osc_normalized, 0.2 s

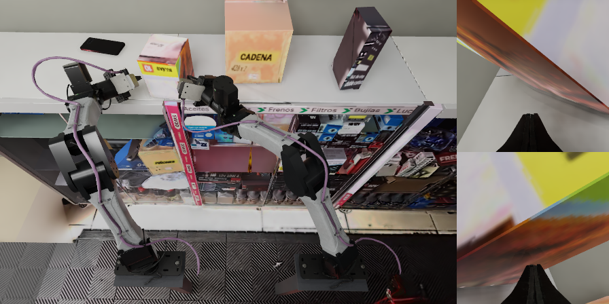R 532 174 73, 74 67 0, 33 -37 87, 0. L 546 360 58, 73 -65 -22, -57 -39 -72, 0. Camera -116 37 643, 54 1 -84, 2 -100 0

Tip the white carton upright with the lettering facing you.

[-0.030, 0.039, -0.006, -0.004, 0.003, 0.035, 0.99, -0.009, -0.022, 0.010, -0.017, -0.001, -0.023, 1.00]
